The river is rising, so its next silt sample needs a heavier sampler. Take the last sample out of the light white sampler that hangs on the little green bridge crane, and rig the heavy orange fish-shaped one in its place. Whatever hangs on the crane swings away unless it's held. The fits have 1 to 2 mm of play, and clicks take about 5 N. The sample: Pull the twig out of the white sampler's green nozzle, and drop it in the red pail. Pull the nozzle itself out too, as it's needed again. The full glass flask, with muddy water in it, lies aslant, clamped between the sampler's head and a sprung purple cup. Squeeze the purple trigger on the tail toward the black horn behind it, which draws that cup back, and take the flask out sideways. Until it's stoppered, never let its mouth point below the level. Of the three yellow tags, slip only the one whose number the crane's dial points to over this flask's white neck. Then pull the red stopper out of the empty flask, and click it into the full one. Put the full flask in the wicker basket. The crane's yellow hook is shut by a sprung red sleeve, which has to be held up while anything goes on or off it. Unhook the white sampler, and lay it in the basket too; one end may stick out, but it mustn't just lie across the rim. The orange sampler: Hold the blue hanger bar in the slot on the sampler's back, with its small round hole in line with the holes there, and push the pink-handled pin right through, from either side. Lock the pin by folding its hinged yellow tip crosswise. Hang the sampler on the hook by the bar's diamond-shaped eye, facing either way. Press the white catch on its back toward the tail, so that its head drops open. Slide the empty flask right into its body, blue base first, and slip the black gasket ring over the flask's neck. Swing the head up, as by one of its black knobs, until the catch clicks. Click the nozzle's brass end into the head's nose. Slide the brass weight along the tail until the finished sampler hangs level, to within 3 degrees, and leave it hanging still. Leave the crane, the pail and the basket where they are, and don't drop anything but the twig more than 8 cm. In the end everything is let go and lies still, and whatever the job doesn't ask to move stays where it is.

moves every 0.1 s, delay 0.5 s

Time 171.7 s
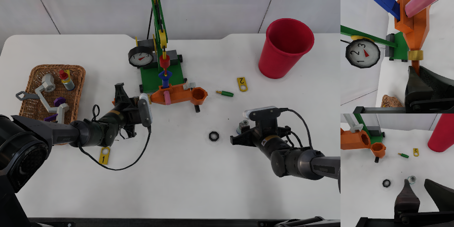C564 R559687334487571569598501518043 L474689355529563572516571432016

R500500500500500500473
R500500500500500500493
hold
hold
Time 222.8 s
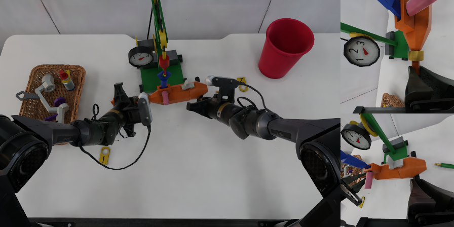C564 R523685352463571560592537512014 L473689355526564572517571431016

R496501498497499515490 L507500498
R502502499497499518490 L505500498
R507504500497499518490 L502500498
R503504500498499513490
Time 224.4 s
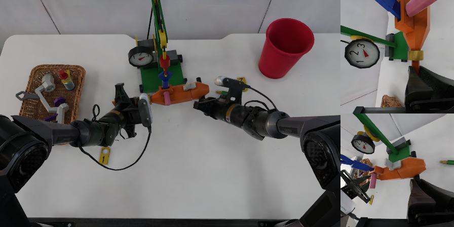C564 R525685352451564559584553512014 L474689355529563572516571431016

R501501500499501500540
R501502499499501500540
R500503498499500500520
R499503497499500499505
R500504497
R500504497
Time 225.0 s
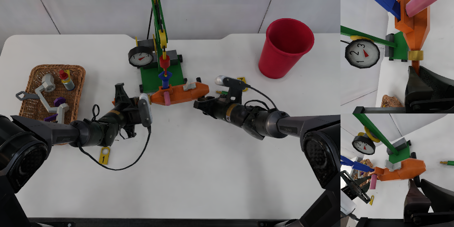C564 R525685353450564559583554512032 L474689355529563572516571431016

R501504497
R505499493
R509494489
R517488490501500495500
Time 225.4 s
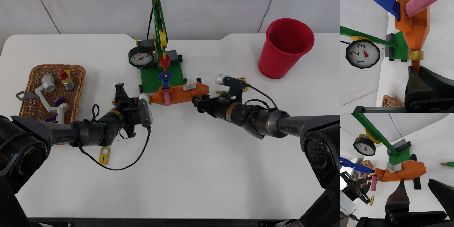C564 R525684353450563560583554512062 L474689355529563572515571431016

R524483494505500491500
R534483504508500483500
R539485512510500478500
R545488518509499473500
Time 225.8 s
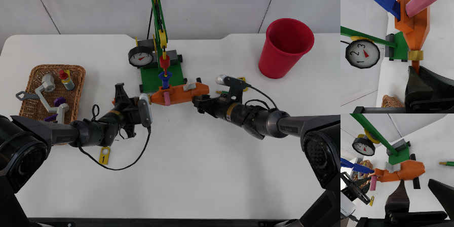C564 R525684352451564559584554512062 L474689355529563572515571431016

R548489523507499471500
R548492522503497469500
R548496519500495469500
R546503514494491469500
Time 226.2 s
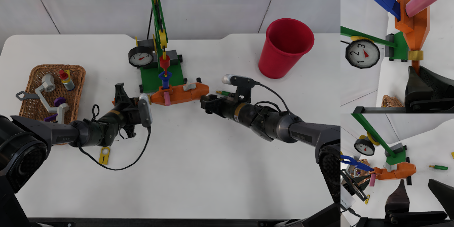C564 R532679352458565563589543515062 L474689355529563572515571431016

R544510511489487469500
R536518506484482473500
R528523503481477477500
R515526501480473485500
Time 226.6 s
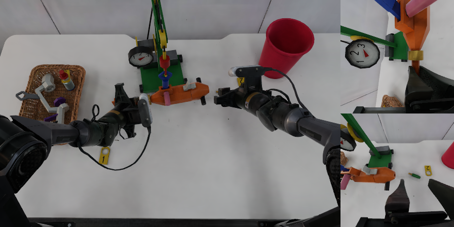C564 R547677359478572566597512520062 L474689355529563572516571431016

R506526501480470490500
R496525503482468496500
R489523505484466501500
R483521508488465505500
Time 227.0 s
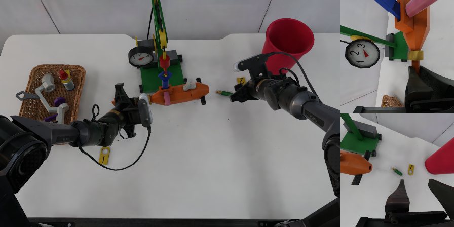C564 R561680363493583555592483536062 L474689355529563572516571431016

R479520511492465509500
R478518513496468511500
R479516515498471511500
R483512513499478509500
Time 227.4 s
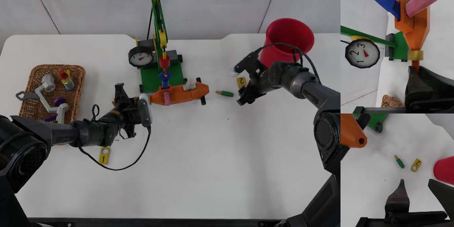C564 R562689365488593533572485568062 L474689355529563572516571431016

R486508508500483508500
R492504503500491505500
R496500500499495503500
R499498499
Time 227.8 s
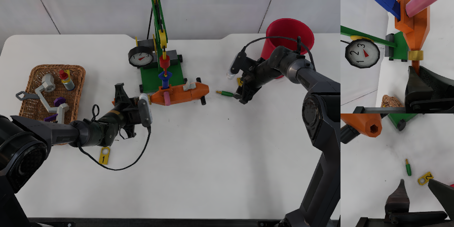C564 R557695369472594519546496589062 L474689355529563572516571431016

R499498498
R500499498
R500499498
hold
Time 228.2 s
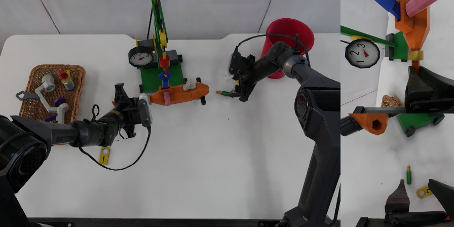C564 R552699373460591512527498596062 L474689355529563572516571431016

hold
hold
hold
hold
